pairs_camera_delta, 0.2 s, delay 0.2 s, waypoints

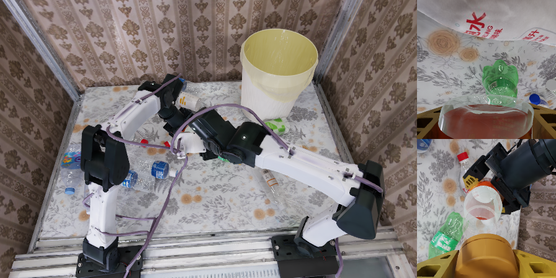R -17 -9 728, -33 -14 93, -11 -98 -18, 40. L -68 -24 902, 45 48 75, 62 -77 12, 54. Camera 860, -2 -54 -84

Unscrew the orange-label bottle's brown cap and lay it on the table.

R: position x=+0 y=+2 z=+2 rotation rx=-0.3 ry=-0.4 rz=-0.6 grip=-40 | L: position x=-2 y=-4 z=+3 rotation rx=+0.4 ry=+0.1 rz=-1.1 grip=-40
